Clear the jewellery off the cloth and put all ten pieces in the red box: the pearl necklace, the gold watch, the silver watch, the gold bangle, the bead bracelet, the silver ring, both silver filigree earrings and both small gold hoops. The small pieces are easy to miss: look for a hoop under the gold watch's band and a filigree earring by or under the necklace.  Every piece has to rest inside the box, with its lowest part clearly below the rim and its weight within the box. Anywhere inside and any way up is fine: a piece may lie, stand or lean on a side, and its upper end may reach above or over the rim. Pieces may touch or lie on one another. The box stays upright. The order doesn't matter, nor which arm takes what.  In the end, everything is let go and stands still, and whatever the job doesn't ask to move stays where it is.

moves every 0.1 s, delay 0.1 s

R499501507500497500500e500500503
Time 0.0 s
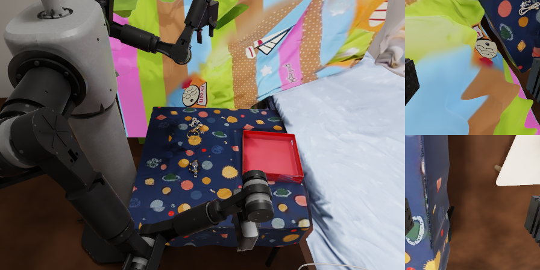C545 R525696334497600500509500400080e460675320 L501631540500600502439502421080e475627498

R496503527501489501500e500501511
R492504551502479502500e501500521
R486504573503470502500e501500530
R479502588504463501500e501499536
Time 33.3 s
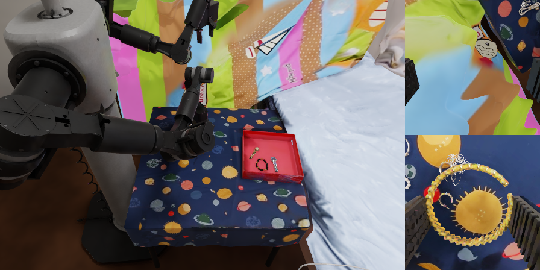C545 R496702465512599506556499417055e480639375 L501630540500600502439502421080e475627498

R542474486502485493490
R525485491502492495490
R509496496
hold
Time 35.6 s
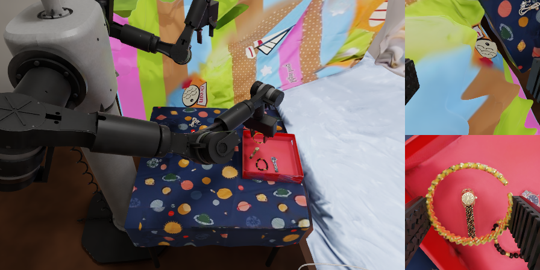C545 R560698443521597515576493435055e493626363 L501630540500600502439502421080e475627498

R499514500
R499515500
R499510500
R499509500
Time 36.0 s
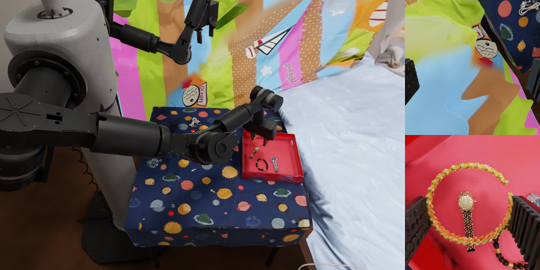C545 R561703443521597515576493435055e492628364 L501630540500600502439502421080e475627498

R499512500
R499515500
R499515501
R498509501
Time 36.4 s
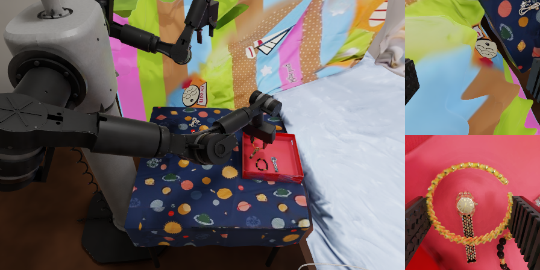C545 R561708443521597515576493435055e491629365 L501630540500600502439502421080e475627498

R499503500500500501514
R500501500501500500512
R500500500500500500507
hold
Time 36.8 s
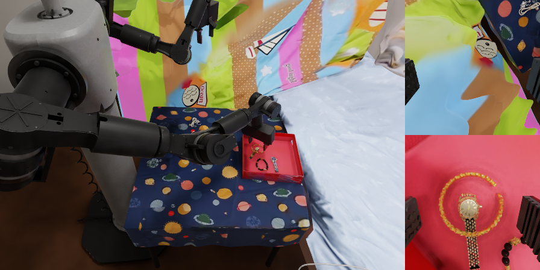C545 R560710444521597515576494436069e491629366 L501630540500600502439502421080e475627498

hold
hold
R500491500
R500482500
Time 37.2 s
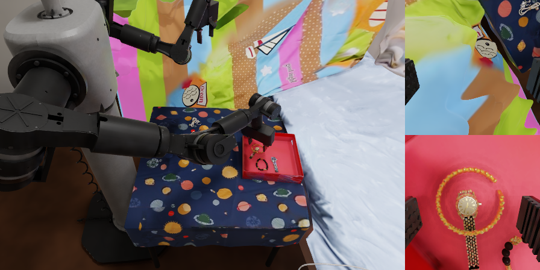C545 R560710443520597515576494436068e491629366 L501630540500600502439502421080e475627498

R492470505501492500468
R484462510502484501468
R477466514502482501485
R470473517502483501500
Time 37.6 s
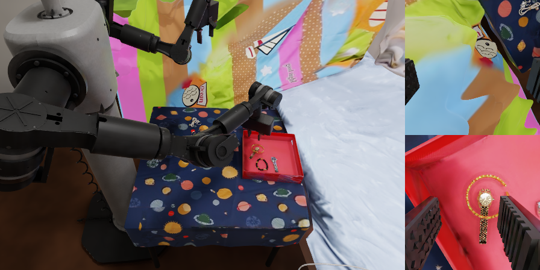C545 R554697447516597520586496448039e493628362 L501630540500600502439502421080e475627498

R482486510501491500500
R497497501
hold
hold
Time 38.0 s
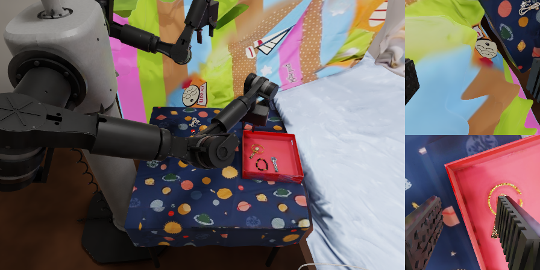C545 R548691451514596523591497459037e493628361 L501630540500600502439502421080e475627498

hold
R484510512499498500500e495506507
R440533539498493501500e481521522
R388551567499488502500e464535536
R358549578501485502500e453539542
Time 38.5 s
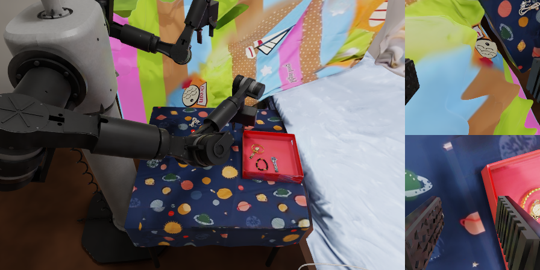C545 R532701461512597521593496464037e488633366 L501630540500600502439502421080e475627498

R411525546502490501500e471522525
R422514537503491501500e474516520
R430510533502493501500e475513520
R459504518501495501500e486507512
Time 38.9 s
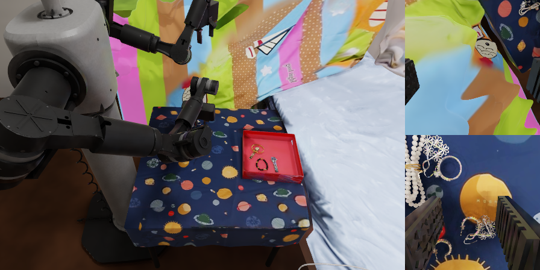C545 R492712482507596525598498478037e476643377 L501630540500600502439502421080e475627498

R491500504
hold
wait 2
R499503500
R499506499
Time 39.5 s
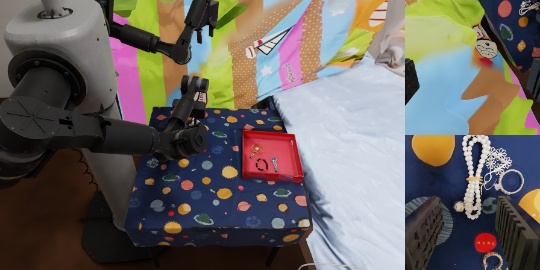C545 R485713486506596526598499481037e472645380 L501630540500600502439502421080e475627498

R499507499
R500508499
R500507500
R500505500
